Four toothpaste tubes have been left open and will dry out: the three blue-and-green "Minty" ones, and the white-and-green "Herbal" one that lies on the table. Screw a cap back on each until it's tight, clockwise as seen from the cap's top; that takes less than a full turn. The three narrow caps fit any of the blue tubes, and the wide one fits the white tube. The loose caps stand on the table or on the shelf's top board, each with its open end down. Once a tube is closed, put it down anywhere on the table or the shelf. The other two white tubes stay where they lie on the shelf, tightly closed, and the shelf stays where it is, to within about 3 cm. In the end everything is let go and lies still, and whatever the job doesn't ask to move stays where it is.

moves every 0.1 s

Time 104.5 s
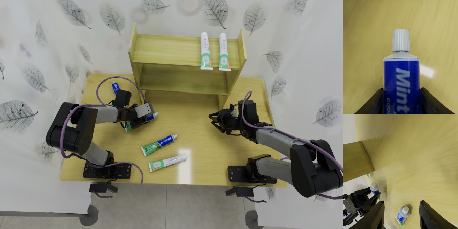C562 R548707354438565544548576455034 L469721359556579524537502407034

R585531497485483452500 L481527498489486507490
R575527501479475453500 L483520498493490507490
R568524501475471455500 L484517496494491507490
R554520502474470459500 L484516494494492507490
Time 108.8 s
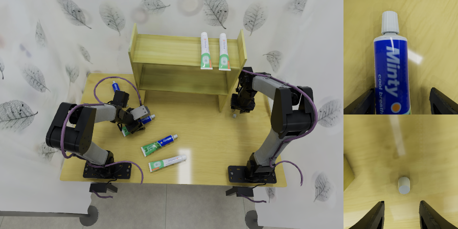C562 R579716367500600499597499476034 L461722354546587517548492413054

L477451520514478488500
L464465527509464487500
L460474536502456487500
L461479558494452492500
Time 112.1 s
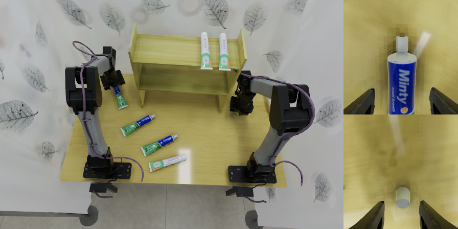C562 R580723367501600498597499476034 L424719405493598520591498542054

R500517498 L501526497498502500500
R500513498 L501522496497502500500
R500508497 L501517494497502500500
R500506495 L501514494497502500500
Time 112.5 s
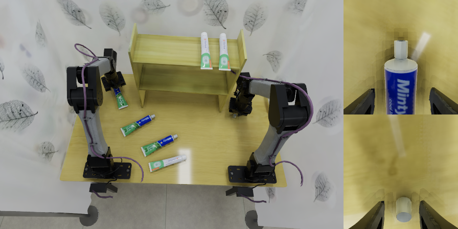C562 R580725368500600500597500476034 L424722406493598520591498542054

R500505494 L501513493497502500500
R500505493 L501513492497502500500
R500505493 L501513491496502500500
R500504493 L501511493496502500500
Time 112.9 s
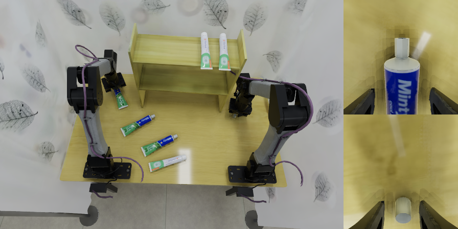C562 R580726367500600499597499476034 L424724405493598519591499541054

R500503496 L501507496498502500500
R500501498 L501504497
L500500499
hold
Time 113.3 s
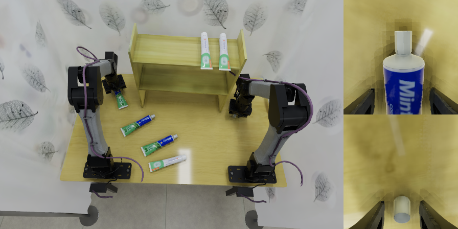C562 R580727367500600499597499476034 L425726403493598517592500540054

L500497502
L500497502
L500498502
L500498502
L500498502
L500498501
L500498501
L500498501
R500500500500500500475 L500498501500500500460
R500500500500500500475 L500498501500500500460
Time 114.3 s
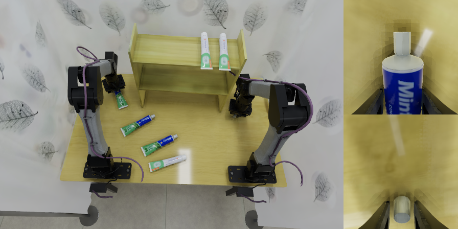C562 R580727367501600499597499476020 L425726404493598517592499540035

R500500500500500500486 L500498501500500500478
R500500500500500500494 L500498501500499500481
R500498500500500500494 L500497501500499500481
R500497500500500500494 L500495501500499500481
R500492500 L500486500
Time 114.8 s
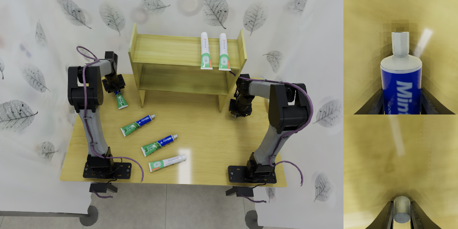C562 R580727367501600499597499476016 L425725404493598517592499540034

R500487500 L500478499
R501479498504498503490 L506467479505517499490
R501471498509496506490 L512458459510534498490
R501464496521491512504 L519457436514548497490
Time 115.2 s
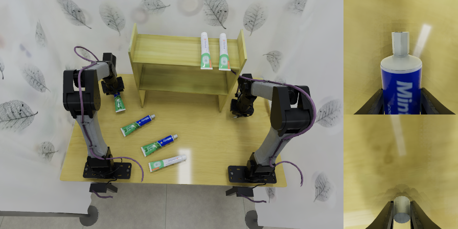C562 R581723365498600501597503478016 L427719393498598519597498524034

R499463492529487517500 L524462432517556497490
R493466491537479516500 L528475434519559496490
R486467497543472514490 L531485434519561497490
R475469503547463508490 L541489438520564498490
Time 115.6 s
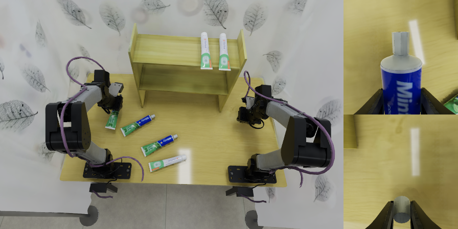C562 R580716356481594528598521497016 L434711368515595529595494469034

R468469505549458503504 L550488443521567499490
R460470507549451496500 L565488456520570500490
R454470507549448491490 L577490463517572501490
R447469508548445487490 L584494469513569501490
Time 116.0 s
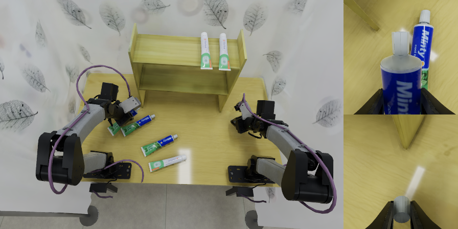C562 R570712352463578551588511547016 L453707354534590528553506415034

R442469506547443484504 L583498472510565502490
R440468505547444483500 L572497480510555501490
R440468502548445484500 L563493489511547500490
R440468499549447485490 L545490496511534497490
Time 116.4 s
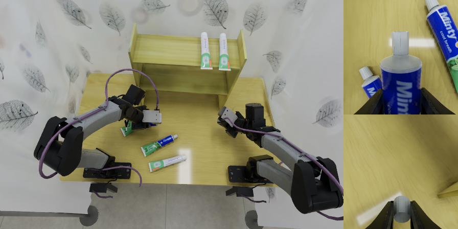C562 R552708349444565551546474585016 L475708347541590511497513401034

R440468496551449487490 L533491499509525496490
R439468493553450488504 L520493501506515496490
R438470491554451490500 L513495501504508496490
R437471491556453492500 L510495502503505496490
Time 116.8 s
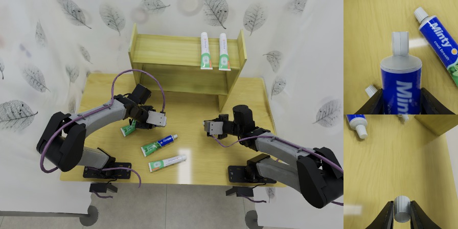C562 R534704344426553541495435576016 L479707346542590509483517403034

R436470491559455494490 L509495502502503496490
R435471493561458496490 L509495502502503496490
R434470495563461499504 L509496502502502496490
R440470502557469503500 L508496502501502496490
